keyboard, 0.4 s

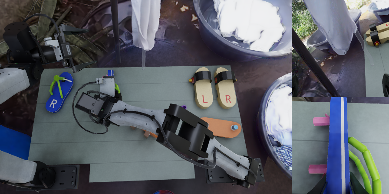R -131 750 260, -5 74 67, 100 0 8, 20. L -174 530 345, 94 12 31, 22 47 -85, 98. Camera 883, 2 95 31, 100 -2 0

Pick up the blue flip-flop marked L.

R> d11 r34 s12 k5 q4 j1 x20
